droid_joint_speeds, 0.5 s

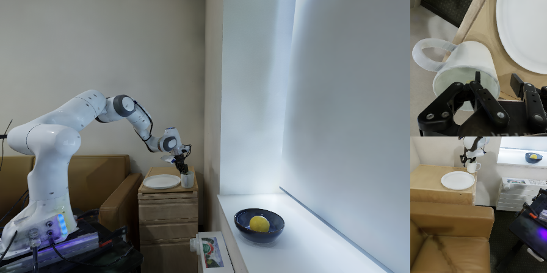R joints 22 57 -15 -80 9 151 21, 780 112 267, 28 -7 -96, 26 97 0, 54. Camera -190 -855 713, 77 62 -13, 63 -78 1

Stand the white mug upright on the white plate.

[0.01, 0.00, -0.01, 0.00, 0.01, 0.00, -0.01, 0.40]
